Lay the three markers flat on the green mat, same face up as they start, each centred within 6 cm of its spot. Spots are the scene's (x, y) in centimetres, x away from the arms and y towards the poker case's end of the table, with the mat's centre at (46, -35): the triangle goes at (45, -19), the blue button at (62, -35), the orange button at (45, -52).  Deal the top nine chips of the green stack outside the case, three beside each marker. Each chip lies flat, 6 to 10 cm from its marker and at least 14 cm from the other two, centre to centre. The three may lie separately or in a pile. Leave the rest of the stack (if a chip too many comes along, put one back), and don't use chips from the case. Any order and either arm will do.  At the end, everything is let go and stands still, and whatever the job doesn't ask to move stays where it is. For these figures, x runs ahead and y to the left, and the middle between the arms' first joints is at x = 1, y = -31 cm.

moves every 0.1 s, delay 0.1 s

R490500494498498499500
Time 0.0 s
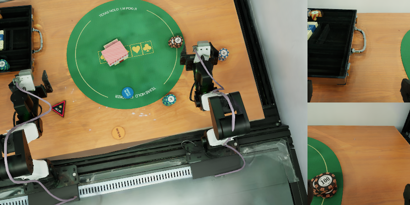C575 R538826393495526597600498506090 L383831367484532593599501517089

R480500489496496498500
R460500477492491496500
R446499468488487495500
R439502461483485492492
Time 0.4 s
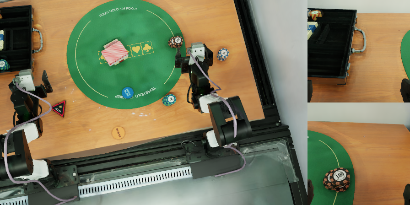C575 R530825389488529595599496514090 L383831367484532593599501517089

R439506460479484490492
R441508462477485489491
R444510462476485488500
R446512461475485487494
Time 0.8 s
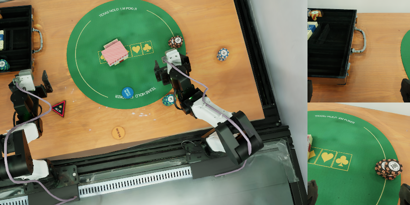C575 R510824378471542586594493535081 L383831367484532593599501517089

R447511460476484486500
R444513459476484486494
R442515456476483486500
R446523458477484488495
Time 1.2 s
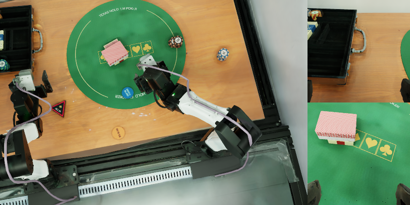C575 R487825365460564565582492557074 L383831367484532593599501517089

R451529461479486490500
R469536472484490492500
R482538481487492494500
R492528491492496498500
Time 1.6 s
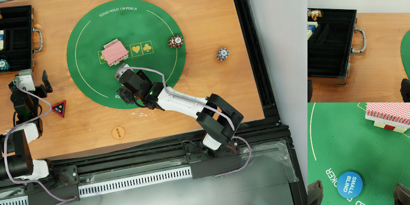C575 R473835355460580545571496570070 L383831367484532593599501517089

R494519497496498500500
R494509500
R495505501
R498503500
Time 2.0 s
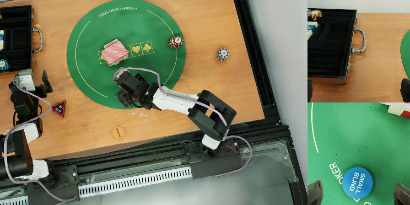C575 R471840353460582540569498572070 L383831367484532593599501517089

R499503500
R500504500
R500504500
R500504500
R499503500
R499503501
R500503500
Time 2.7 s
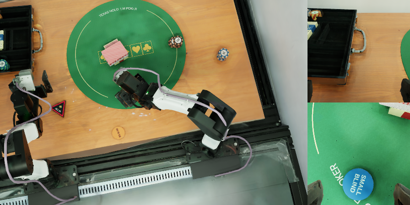C575 R471840353460582540569498572070 L383831367484532593599501517089

R500503500
R500503500
R500503500
R500503500
R500503500
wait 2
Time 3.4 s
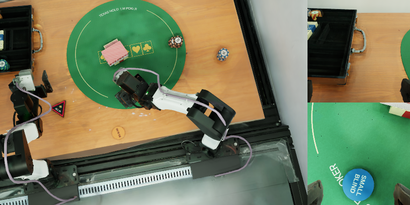C575 R471841353460582540569499573070 L383831367484532593599501517089

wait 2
R500503500
R501505499
R501508499
R501509499
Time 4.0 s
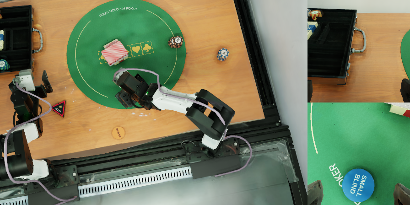C575 R471842353460582540569499573070 L383831367484532593599501517089

R500509500
R499507500
R499506500
R499506501
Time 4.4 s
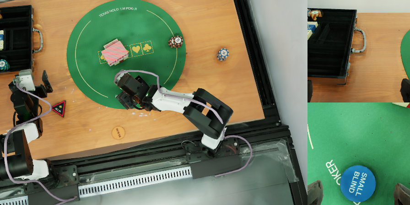C575 R472845353460583540569498573070 L383831367484532593599501517089

R499507501
R499508501
R499508500
R499507500
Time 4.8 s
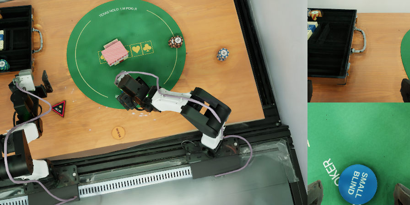C575 R472848352460583540569498573070 L383831367484532593599501517089

R499507501
R499507501
R499508501
R498508501
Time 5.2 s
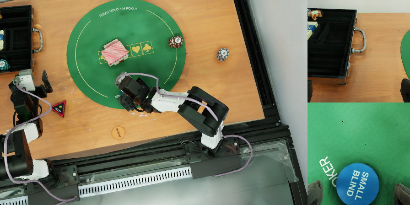C575 R472851352460583540569498573070 L383831367484532593599501517089

R498507501
R498505501
R500500500
R500500500
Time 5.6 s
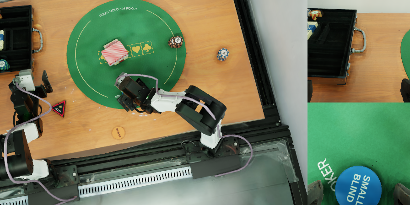C575 R471852353459582540569499573070 L383832367484532593599501517089

hold
hold
R501500500500500500464 L503500495497501500500
R501500500500500500464 L507500490495501500500
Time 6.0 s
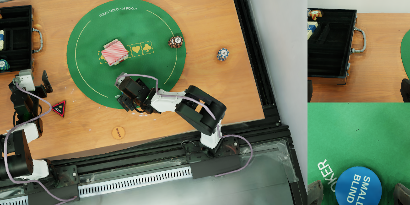C575 R471852353459582540569499573064 L383832367484532593599501517089

R501500500500500500477 L513500481489503500500
R501500500500500499489 L517498474486503500500
R501500499500500499490 L520503470480505500500
R501500499500500499490 L520510468476505500500
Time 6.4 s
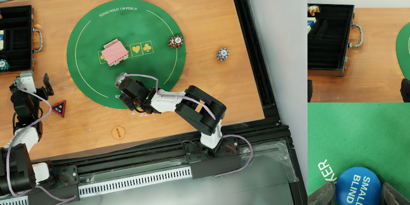C575 R471852353458582540569499573046 L387829362485538591599501515089

R501485500 L518515468473505500500
R501470500 L517513469473505500500
R501452506 L517511469474505500500
R498435514 L517510469474506501500
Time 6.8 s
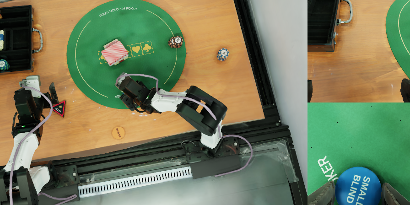C575 R472851352460583539569499573046 L393832354491557582599502510089

R494436536 L517511469474506501500
R498450553 L516512469475506501500
R503473568 L515515470476506501500
R503490573498497496490 L514519470476506501500
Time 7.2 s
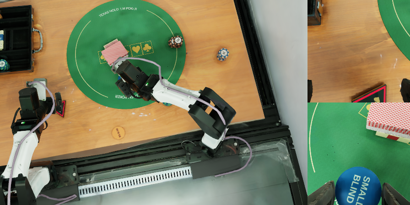C575 R469833364457580543571500570046 L399835345495574567600503503089

R500500573498494496490 L511523476478505500500
R497499573498493497490 L507526482479505500500
R494494575499493499490 L503523490486503500500
R493490576500493499490 L502517497492503501500
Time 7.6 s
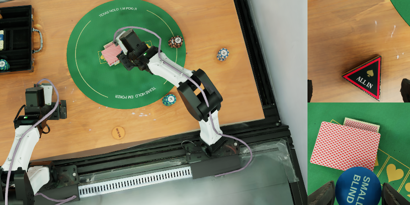C575 R470834389461582542572499569046 L402844338498587549600503499089

R494492574500494499490 L501509501498503501500
R497496570499494499490 L501507503
R499502561498494498490 L501504503
R501508553498495498490 L501504501
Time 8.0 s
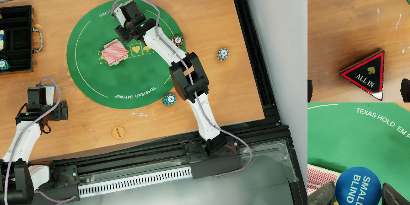C575 R467833416459581543571499570046 L402848337498590545600503498089

R502515538497495498490 L501503500
R501521528497495498490 L501503500
R502528514497496498490 L501503499
R502532507498496499490 L501503499
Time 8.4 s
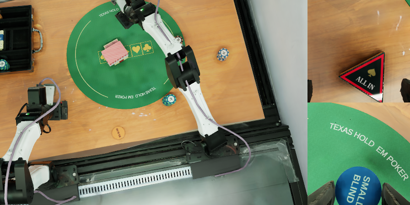C575 R466839430459581542570498571046 L402848338498589545600503498089

R503527501498497499490 L501503499
R501521502 L501503499
R500515504 L501503499
R501512504502498501490 L501502499
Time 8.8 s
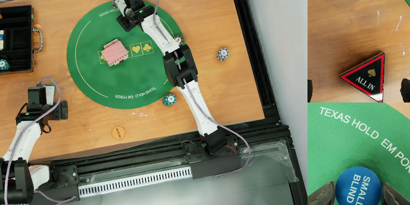C575 R467849431460584538569500572046 L402848338498589545600503498089

R501506504502498502490 L501502499
R501501505502498502490 L501502498
R501498505 L501502499
R502498503 L501502499
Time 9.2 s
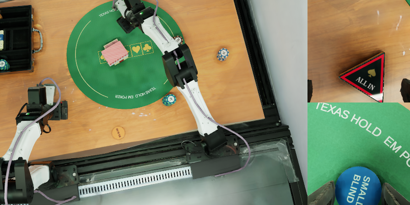C575 R467852431460583538569500573046 L402848338498589545600503497089

R501498503 L501502499
R502498503 L501502499
R502498503 L501502499
R502498503 L501502499
R502498503
R502498503
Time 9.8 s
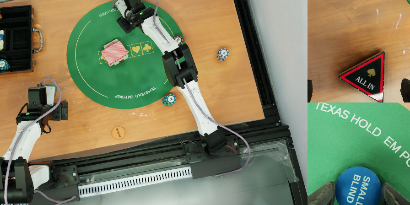C575 R467852431460583538569500573046 L402848337499589545600504496089

R502498503
R501498502
R501498502
R501498502
R500498502
R500498502
R500498502
R501498502
R501498502
R501498502
R500498502
R501498502
R501498502
R501498502
R500498502
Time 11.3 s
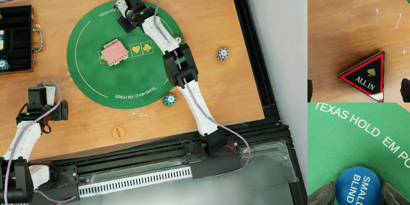C575 R467852431459583538568500573046 L402849337499589545600504496089

R500498501
R500498501
R500498501 L500503500
L501506500
L501508500500501500500
L501509501
L501508502
L501508503501502500500
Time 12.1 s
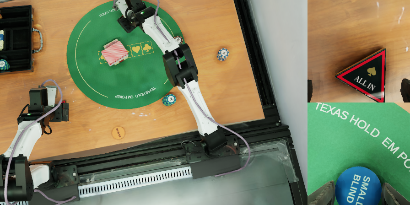C575 R467852431459583538568500574046 L402851337499590544600504495089

L501505503
L501505504
L501506503
L501508502
